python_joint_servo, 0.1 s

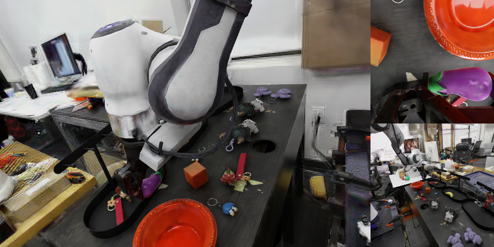R joints 24 31 3 -114 -16 153 44, 575 291 105, 16 -1 -99, 8 100 1, 74. Camera 243 539 449, 54 -70 -46, -84 -50 -22
arm.servo_j([0.418, 0.544, 0.055, -1.991, -0.277, 2.677, 0.761])
arm.gripper.move(0.074)

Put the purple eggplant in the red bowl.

arm.servo_j([0.520, 0.490, 0.011, -2.029, -0.293, 2.635, 0.933])
arm.gripper.move(0.034)
